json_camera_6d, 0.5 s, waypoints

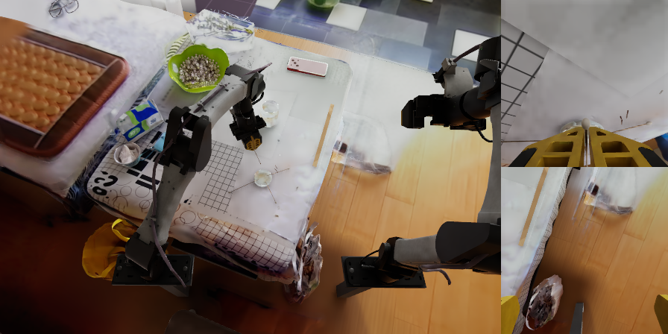R 408 -107 671, 0 5 100, 100 3 0, 93. L 8 -67 948, 20 72 66, 93 -35 9, 1. Camera 849, 0 -50 -87
{"right": {"position": [0.408, -0.107, 0.671], "rotation": [0.026, -0.999, 0.046, 1.000, 0.026, 0.001], "gripper": 0.093}, "left": {"position": [0.008, -0.067, 0.948], "rotation": [-0.301, -0.599, 0.742, 0.932, -0.351, 0.095], "gripper": 0.001}}

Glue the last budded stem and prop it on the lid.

{"right": {"position": [0.408, -0.107, 0.671], "rotation": [0.026, -0.999, 0.046, 1.000, 0.026, 0.001], "gripper": 0.094}, "left": {"position": [0.007, -0.041, 0.975], "rotation": [-0.331, -0.527, 0.783, 0.926, -0.343, 0.161], "gripper": 0.000}}
